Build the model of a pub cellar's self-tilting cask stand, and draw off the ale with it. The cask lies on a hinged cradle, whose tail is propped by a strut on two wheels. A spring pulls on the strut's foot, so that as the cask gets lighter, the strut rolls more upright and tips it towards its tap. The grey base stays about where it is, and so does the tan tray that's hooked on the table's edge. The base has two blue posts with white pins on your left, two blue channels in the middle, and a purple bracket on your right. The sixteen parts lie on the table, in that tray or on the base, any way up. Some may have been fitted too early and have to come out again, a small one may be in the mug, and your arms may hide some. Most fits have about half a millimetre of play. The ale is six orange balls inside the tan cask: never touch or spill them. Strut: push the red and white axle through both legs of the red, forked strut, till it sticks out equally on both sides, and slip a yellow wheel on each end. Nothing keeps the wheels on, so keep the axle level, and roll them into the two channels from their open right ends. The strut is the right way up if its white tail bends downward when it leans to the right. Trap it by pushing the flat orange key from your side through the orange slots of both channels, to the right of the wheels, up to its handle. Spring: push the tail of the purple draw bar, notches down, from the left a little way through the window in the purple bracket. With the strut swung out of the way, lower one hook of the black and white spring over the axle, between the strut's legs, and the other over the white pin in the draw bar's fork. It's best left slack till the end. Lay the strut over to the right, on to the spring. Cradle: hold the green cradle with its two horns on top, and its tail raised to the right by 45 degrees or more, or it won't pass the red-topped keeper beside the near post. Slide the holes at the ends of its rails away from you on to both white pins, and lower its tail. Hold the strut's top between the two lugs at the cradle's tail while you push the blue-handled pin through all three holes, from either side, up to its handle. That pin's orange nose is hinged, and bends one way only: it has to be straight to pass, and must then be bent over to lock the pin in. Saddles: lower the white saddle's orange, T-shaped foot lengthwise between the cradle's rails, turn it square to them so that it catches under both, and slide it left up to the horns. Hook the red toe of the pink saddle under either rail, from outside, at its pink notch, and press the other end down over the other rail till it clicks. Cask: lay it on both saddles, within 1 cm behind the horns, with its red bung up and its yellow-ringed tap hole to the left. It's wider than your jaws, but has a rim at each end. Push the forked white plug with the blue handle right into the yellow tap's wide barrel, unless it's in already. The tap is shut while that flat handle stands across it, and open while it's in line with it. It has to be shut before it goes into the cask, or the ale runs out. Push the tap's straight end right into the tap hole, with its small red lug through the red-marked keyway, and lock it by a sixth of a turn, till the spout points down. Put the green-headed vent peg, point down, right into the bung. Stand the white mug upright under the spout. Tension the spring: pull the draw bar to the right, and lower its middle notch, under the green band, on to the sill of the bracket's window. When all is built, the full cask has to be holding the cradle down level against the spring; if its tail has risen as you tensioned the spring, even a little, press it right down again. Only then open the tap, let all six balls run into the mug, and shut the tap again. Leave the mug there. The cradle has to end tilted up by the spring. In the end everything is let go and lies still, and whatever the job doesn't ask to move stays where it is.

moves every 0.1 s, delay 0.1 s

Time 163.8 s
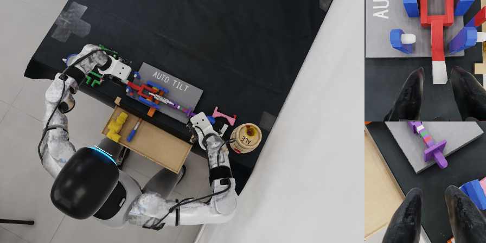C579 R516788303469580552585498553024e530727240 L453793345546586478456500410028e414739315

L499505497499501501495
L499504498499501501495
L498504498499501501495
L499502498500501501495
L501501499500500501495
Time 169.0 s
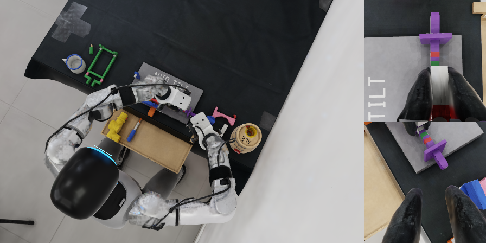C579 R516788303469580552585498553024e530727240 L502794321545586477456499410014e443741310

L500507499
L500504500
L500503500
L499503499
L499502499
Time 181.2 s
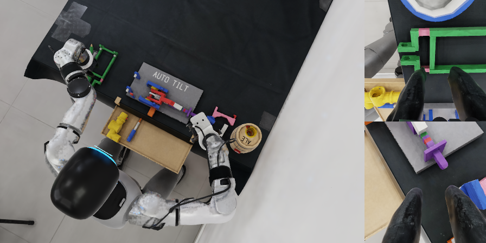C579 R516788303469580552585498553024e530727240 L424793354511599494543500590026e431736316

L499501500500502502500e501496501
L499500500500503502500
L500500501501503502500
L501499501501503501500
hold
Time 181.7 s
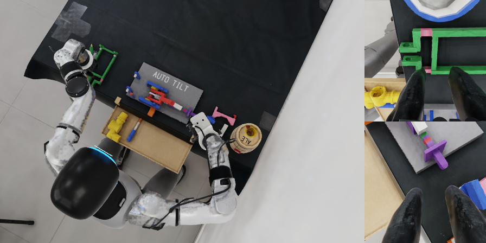C579 R516788303469580552585498553024e530727240 L424793354510599494544501590026e431735317

hold
hold
L501507500
L501512500
L500515499
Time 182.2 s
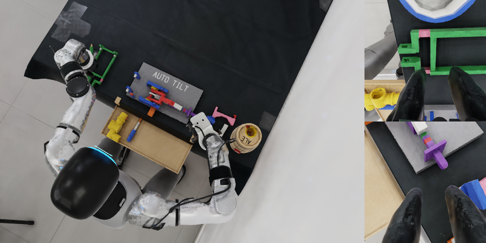C579 R516788303469580552585498553025e530727240 L424795354509599494545501589026e430736316

L499513500
L498511500500499501500
L498507500
L498505500
L499506499
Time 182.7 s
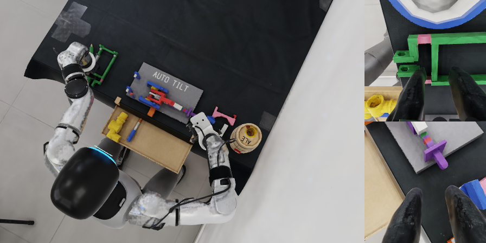C579 R516788303469580552585498553025e530727240 L424799354508599494545502589026e428739316

L499507499
L498507500
L498507500
L498505500
L499503500500499500474
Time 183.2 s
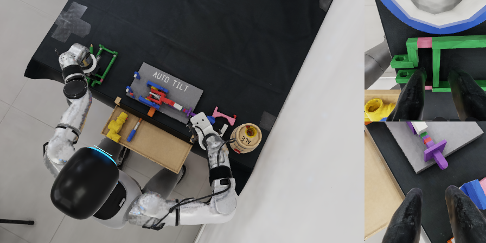C579 R516788303469580552585498553025e530727240 L424801354508599494546502589026e427740316

L498501500500499500474
L498501500500499500487
L498501499500499500495
L498501499500499500495
L498501499500499500495
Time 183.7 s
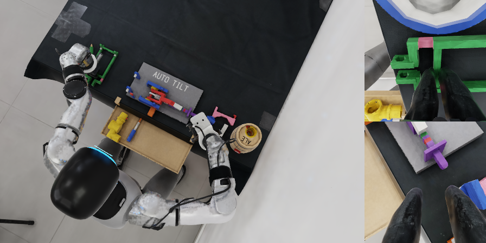C579 R516788303469580552585498553025e530727240 L424801354508600494546502589007e427740316

hold
hold
hold
hold
L501495499
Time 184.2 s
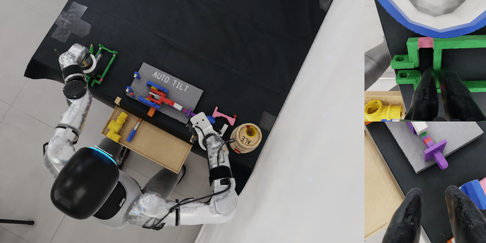C579 R516788303469580552585498553025e530727240 L424801354507600494545502589007e428739316

L501489499
L500478500
L499470501
L499478500
L498490499
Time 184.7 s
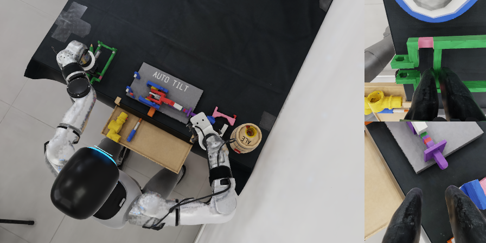C579 R516788303469580552585498553025e530727240 L424794354509599495544500590007e431737316

L499497499
L500498501
L500498501
L501497501
L500498501
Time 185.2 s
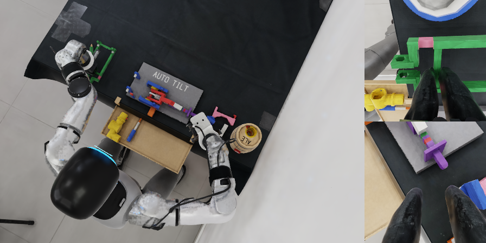C579 R516788303469580552585498553025e530727240 L424793354508599494545501589007e432736316

L500498501
hold
hold
R490500503506502502500 L503488508505506501495
R479499505512503505500 L507477516510512502495
R470496508516503508500 L509471520514517503495
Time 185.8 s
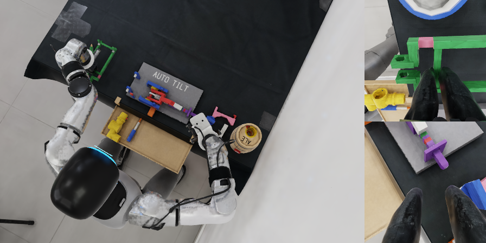C579 R513789303469577556586497551025e530728239 L425789356507600499550498586006e433734317

R469493511518503508500 L508471520514518504495
R469492511518503508500 L507473519514519505495
R467493510518503509500 L505474519513519505495
R467493510518503508500 L504479520514519504495
R468493510518503508500 L503482523515518503495
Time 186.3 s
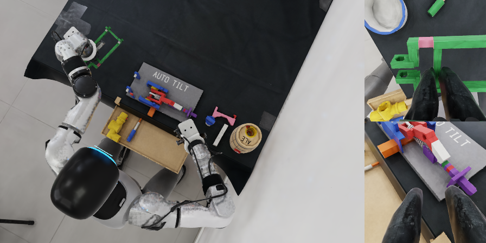C579 R501788306465557574590497544025e529735237 L428778364503598517573486567006e435731317

R468492509518503507500 L503486524516517502495
R468493508518503507500 L504490524517517502495
R468493507518502507500 L509493520516518501495
R469494506518502507500 L512494518515520500495
R470495506517503507500 L511493519516518500495
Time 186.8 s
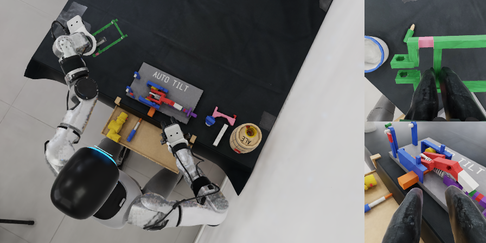C579 R488786310465532588592497538025e525746238 L430775373507592538588477541006e431735317

R469496505517503507500 L507493520518516501495
R469496505517502507500 L511493518518516501495
R470496504517502507500 L513491517519517501495
R470495504518503507500e469532502 L517491514518518500495
R470495504517503507500e465531502 L519491512518518500495
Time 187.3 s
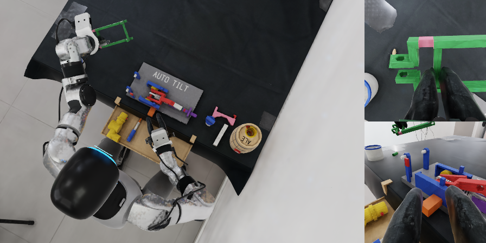C579 R475786313468506595595500532025e516759240 L434776379515583554596475511006e426742315

R481496502512501503500 L516488513519517500495
R490496500506499500500 L512486514521515501495
R495498497 L513486510520516501495
R493499497 L518486505518518500495
R493499497 L519484502517519500495
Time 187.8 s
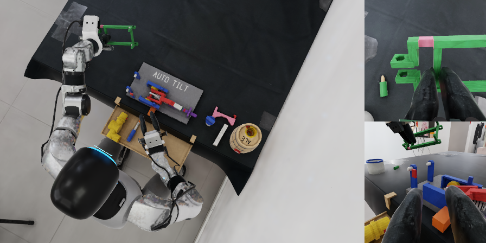C579 R472785314471496596596499529025e510765240 L440775381528570566596480481006e421749311

R492499497 L519483502518518500495
R493499497 L515481503519517501495
R495499497 L512478505520516501495
R496500498 L511478502519516502495
R498500499 L513480498518517502495
